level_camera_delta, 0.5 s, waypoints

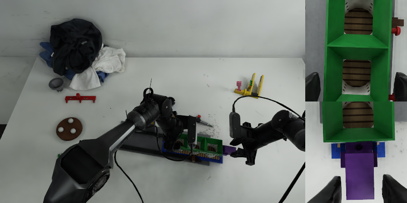R 286 707 291, -31 95 7, 17 -2 98, 35. L 91 699 321, 36 93 -5, -15 0 -99, 68. Camera 774, 0 82 57, 100 0 0

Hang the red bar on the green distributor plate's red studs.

R523433493512535494507 L446431555511469489501
